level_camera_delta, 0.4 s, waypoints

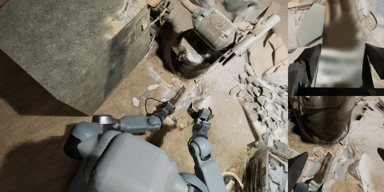R 328 1055 183, 23 57 79, 96 0 -28, 101. L 216 1410 248, 51 66 56, 75 -2 -66, 65. Camera 1428, 0 98 22, 100 0 0

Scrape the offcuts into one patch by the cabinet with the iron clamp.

L507497498500501498461
